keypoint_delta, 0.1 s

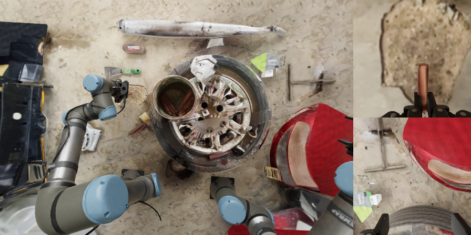R 555 589 -77, 5 98 17, -5 18 -98, 78. L -356 970 83, 7 100 -6, -6 -6 -100, 11. Camera 990, -4 100 -6, 100 4 0

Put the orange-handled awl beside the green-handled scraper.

R500500500500499504500501496 L501493500497500483499501517
